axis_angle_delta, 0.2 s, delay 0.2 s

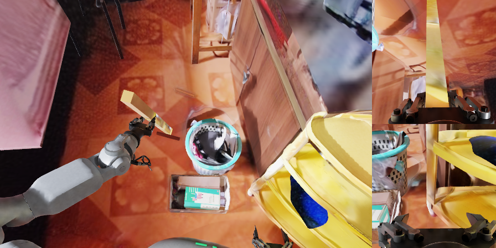R 307 -210 242, 82 13 -56, 15 -99 -1, 97. L 592 337 392, 88 -6 -47, 6 100 -1, 33. Camera 108 66 1246, 49 12 -86, 24 -97 0

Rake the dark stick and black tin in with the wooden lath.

left position: -5.1 0.3 -0.3; rotation: 0.38 0.82 -0.44 0.4; gripper: 0.0
